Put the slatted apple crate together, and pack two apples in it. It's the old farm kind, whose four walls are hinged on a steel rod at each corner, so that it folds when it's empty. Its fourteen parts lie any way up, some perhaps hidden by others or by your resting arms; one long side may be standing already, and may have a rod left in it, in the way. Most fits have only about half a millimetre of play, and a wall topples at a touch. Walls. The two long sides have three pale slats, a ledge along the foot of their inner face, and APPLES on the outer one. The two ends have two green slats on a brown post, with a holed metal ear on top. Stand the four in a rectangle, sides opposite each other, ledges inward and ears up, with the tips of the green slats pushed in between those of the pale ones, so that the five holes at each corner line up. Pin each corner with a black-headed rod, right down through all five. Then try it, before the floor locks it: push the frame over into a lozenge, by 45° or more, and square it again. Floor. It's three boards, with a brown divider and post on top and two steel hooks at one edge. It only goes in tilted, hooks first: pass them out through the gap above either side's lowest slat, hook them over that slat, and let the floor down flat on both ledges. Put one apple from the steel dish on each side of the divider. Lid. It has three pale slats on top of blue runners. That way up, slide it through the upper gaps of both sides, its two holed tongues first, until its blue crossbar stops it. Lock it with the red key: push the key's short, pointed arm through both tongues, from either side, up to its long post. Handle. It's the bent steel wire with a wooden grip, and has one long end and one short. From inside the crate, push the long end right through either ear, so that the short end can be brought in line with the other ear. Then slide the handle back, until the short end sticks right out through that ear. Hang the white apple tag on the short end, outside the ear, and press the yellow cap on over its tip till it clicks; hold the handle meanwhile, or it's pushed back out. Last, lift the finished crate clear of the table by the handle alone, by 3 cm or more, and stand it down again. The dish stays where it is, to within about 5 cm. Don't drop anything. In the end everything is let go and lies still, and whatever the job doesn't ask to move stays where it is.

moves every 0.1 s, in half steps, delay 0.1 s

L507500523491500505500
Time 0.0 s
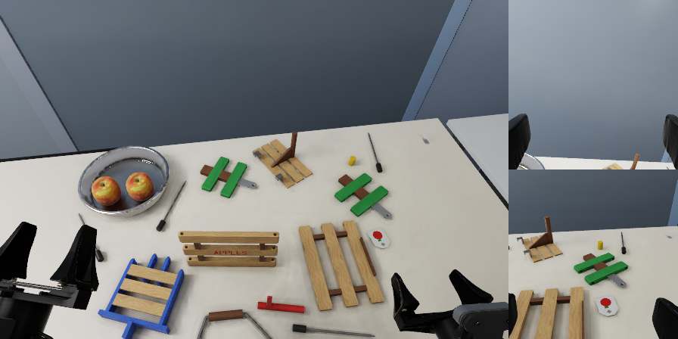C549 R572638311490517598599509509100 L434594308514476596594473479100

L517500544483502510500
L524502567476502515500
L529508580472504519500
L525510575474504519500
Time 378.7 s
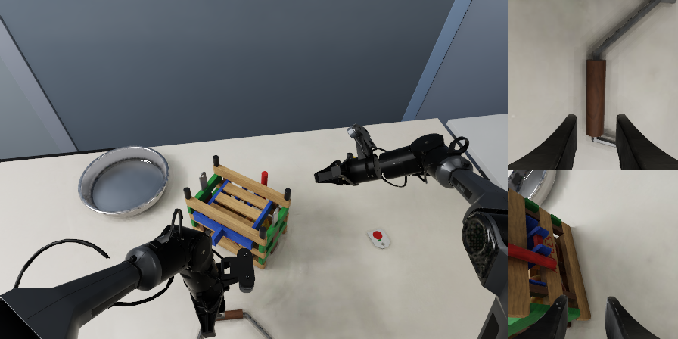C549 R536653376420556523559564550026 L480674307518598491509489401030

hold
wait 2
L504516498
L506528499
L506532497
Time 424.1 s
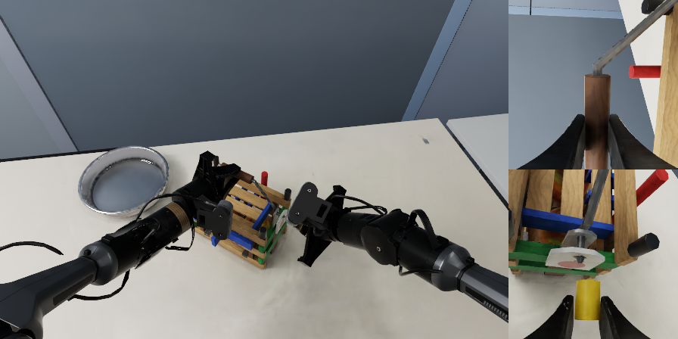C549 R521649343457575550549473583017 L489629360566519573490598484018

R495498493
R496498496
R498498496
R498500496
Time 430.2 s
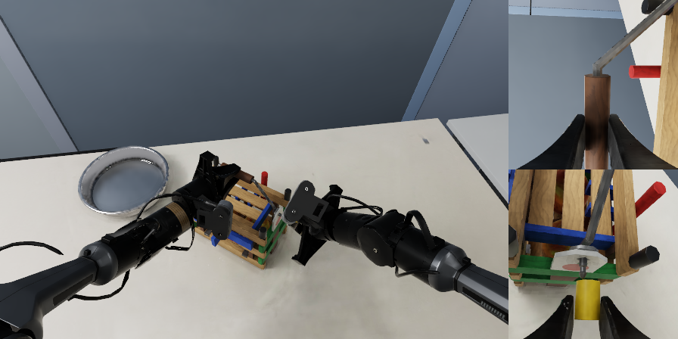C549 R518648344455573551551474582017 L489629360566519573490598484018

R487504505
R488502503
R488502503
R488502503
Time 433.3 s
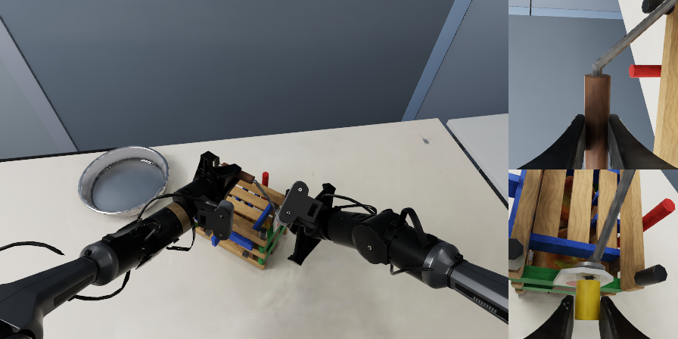C549 R515648344453572550547473584017 L490629360566519573490598484018

R521504492496504498490 L496500504
R519504494 L494500503
R517504496 L494500503
R512504497 L493500505
R506504499 L494500503
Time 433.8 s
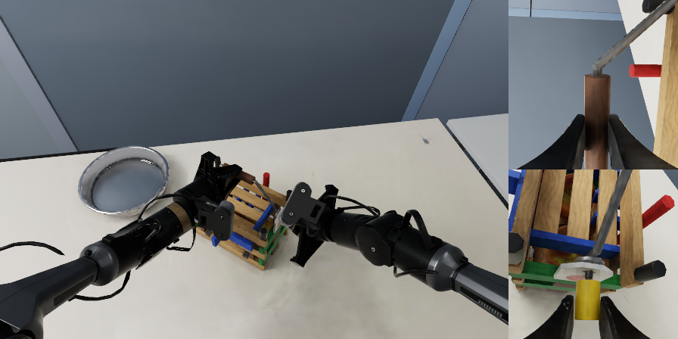C549 R517648343453573550548473584017 L490629360566519573490598484018

R504504500 L494500503
R502506500 L494500503
R502504500 L494500503
R502504500 L496500504
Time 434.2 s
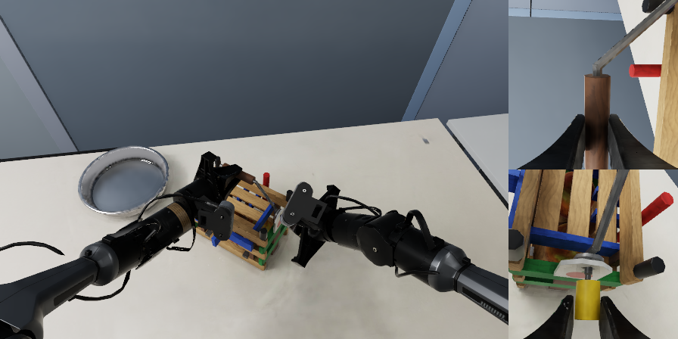C549 R517647343454573550548474584017 L490629360566519573490598484018

R502504500 L496500502
R502504500
R500504500
R500504500
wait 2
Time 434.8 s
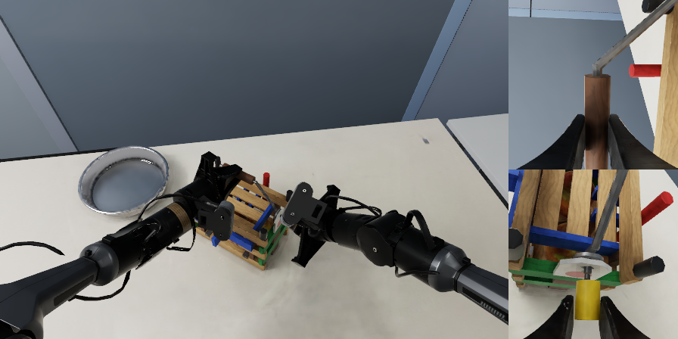C549 R517648343454573550548473584017 L490629360566519573490598484018

R500504502498502500490
R500506504496506500490
R498506500496506500490
R494504497
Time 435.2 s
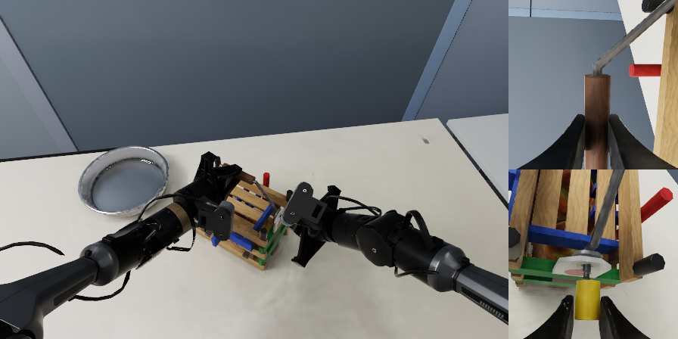C549 R518648343455574550550474583017 L490629360566519573490598484018

R492498499
R490494499
R490496501
R488498503
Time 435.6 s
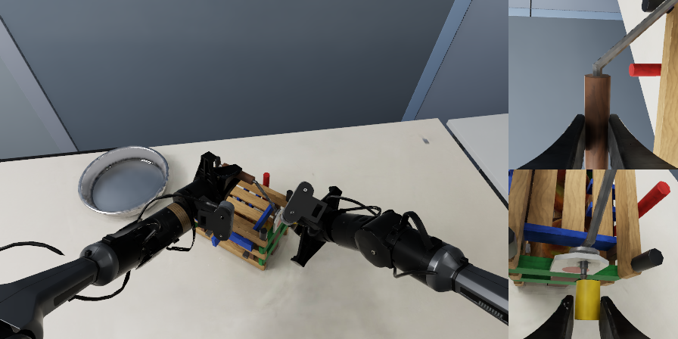C549 R518648343456574550552475582017 L490629360566519573490598484018

R488498503
R488498503
R488496503
R488494503
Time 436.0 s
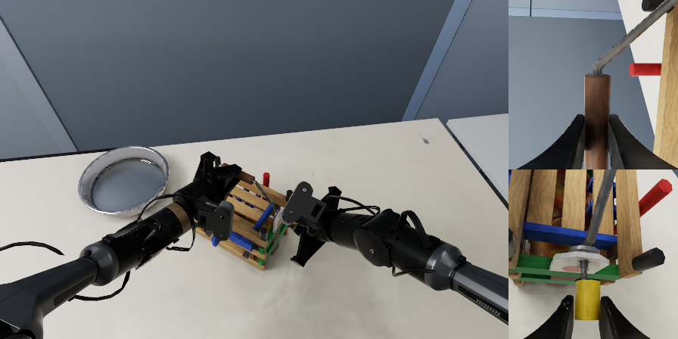C549 R518649344457575550552475582017 L490629360566519573490598484018

R488494503
R488494501
R490494501
R492494501
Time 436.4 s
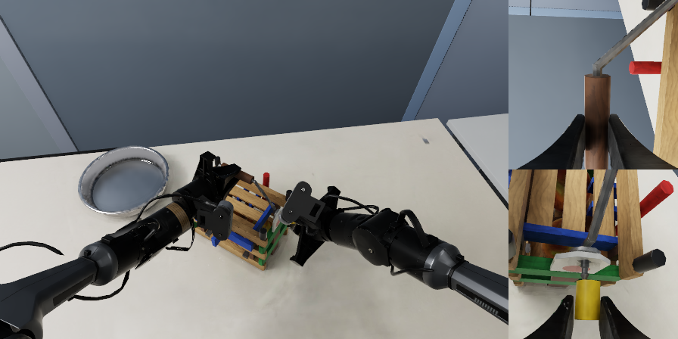C549 R518649344457575550551475582017 L489629360566519573490598484018

R494494501
R494494501
R496494502
R496496502
R498496502
R498496502
R498496502
R498496502
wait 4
R502498498
R506498497
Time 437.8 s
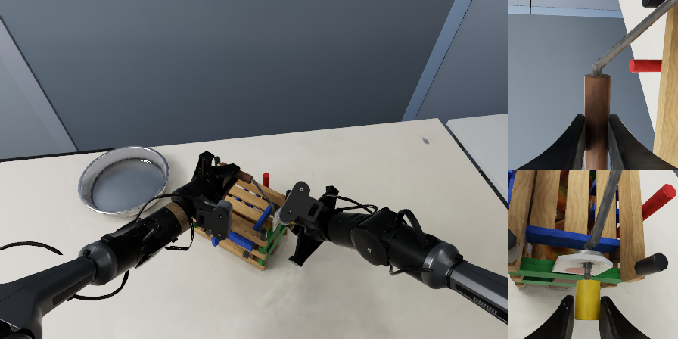C549 R517649344456575550550475583017 L489629360565519573490598484018

R511498495502496500490
R513496491
R513498493
R515506492
R515506494
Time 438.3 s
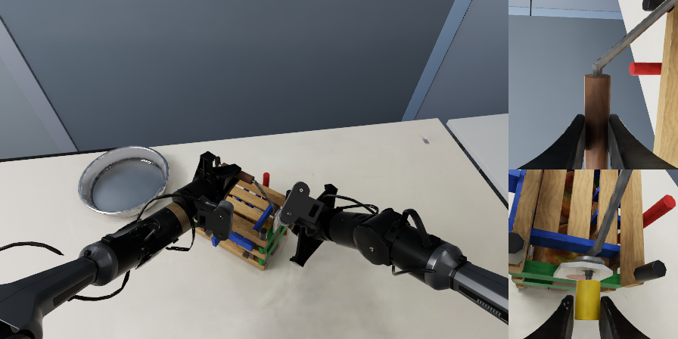C549 R516648343454574550547473584017 L489629360566519573490598484018

R517506494496504502490
R517506494496504502490
R515506494
R513506495
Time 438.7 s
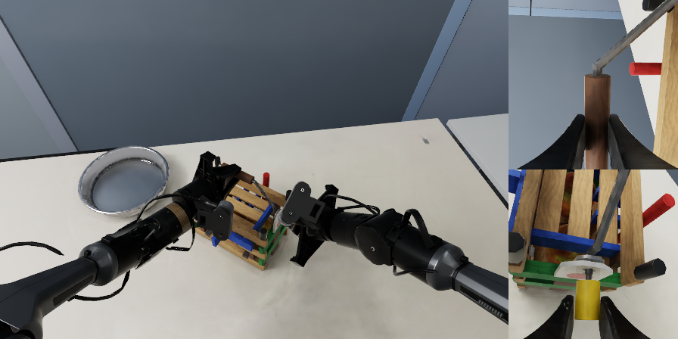C549 R517647343454574550548474584017 L489629360566519573490598484018

R510508497
R508508497
R506508497
R504508496
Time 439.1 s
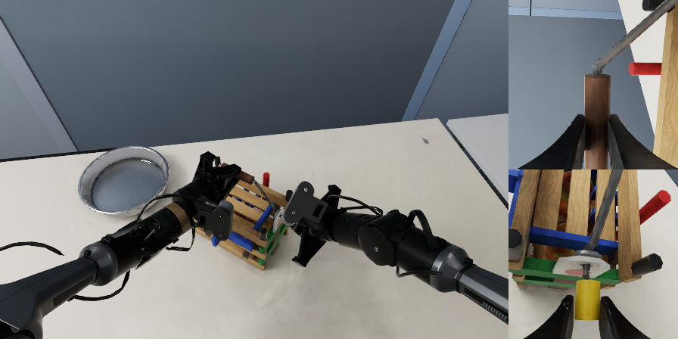C549 R518647343454573550549474583017 L489629360566519573490598484018

R502506498
R500506498
R500504498
R500504498
R500504498
hold
R500504498
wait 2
R504504496
R507506493498502498490
R504504496
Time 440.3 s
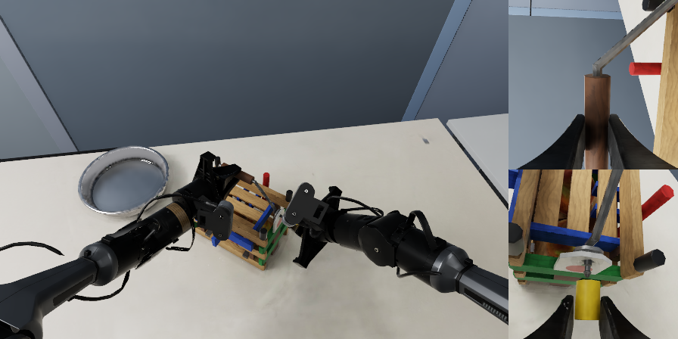C549 R518648342454574549549475583017 L489629360566519573490598484018

R500498500
R496496504
R494494503
R489494505
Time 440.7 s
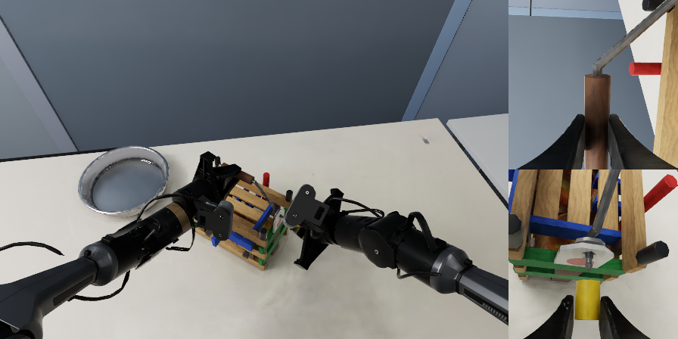C549 R519649342456575549550475583017 L489629360566519573490598484018

R489494507
R489492509
R489490511
R489492509
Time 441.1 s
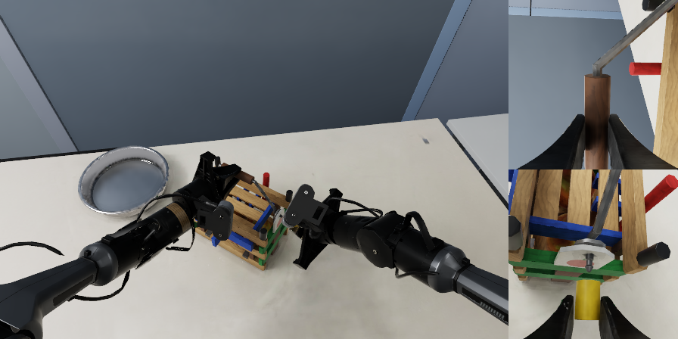C549 R519649342456575549550475583017 L489629360566519573490598484018

R489496507
R488494503
R488492503
R489488505
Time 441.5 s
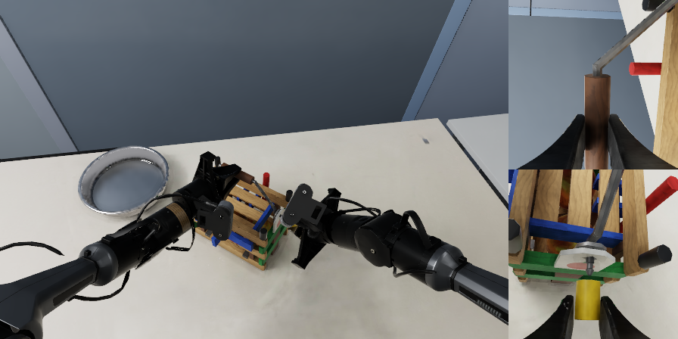C549 R518650342456576549550476583017 L489629360566519573490598484018

R491486509
R489488509
R487492511
R489494509
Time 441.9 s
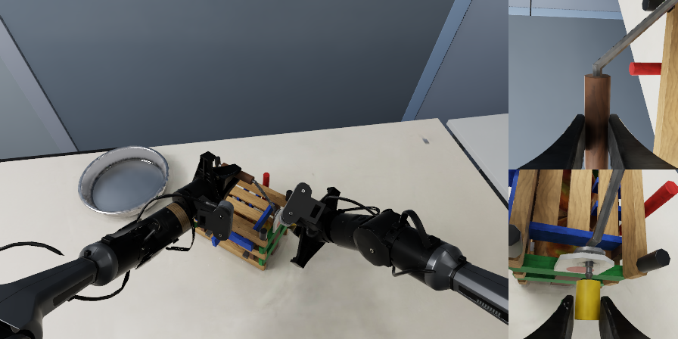C549 R518649343456575549550475583017 L489629360566519573490598484018

R489494507
R489492507
R489490505
R489490507
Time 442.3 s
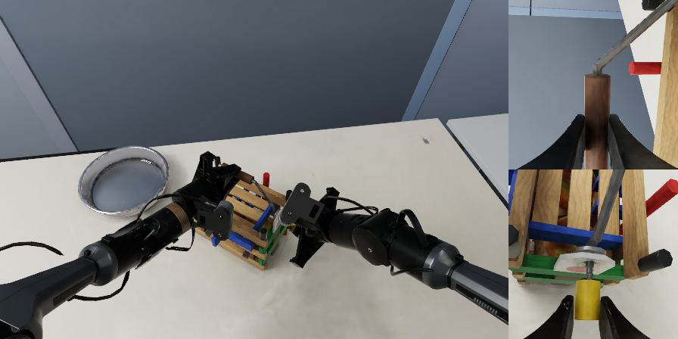C549 R517650343456576549550476583017 L489629360566519573490598484018

R489490507
R491490505
R491490505
R494490503
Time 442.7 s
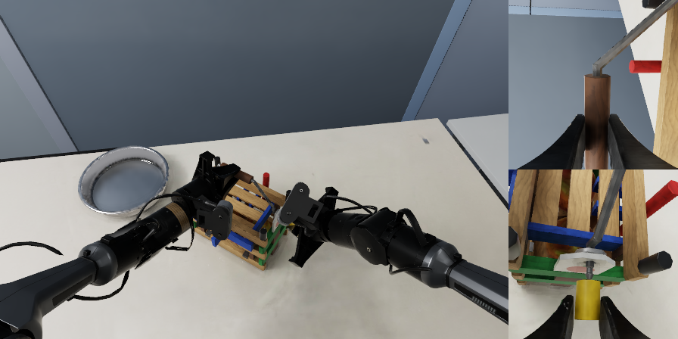C549 R517650343456576548550476583017 L489629360565519573490598484018

R494492503
R496492504
R496492504
R496494504
R496494504
R498494504
R498494502
R498494502
R498496502
R498496502
R498496502
R498496502
R498496502
R498496502
R498496502
R500496502
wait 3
R504498498
R506498497
R511496495500498502490
R513494493
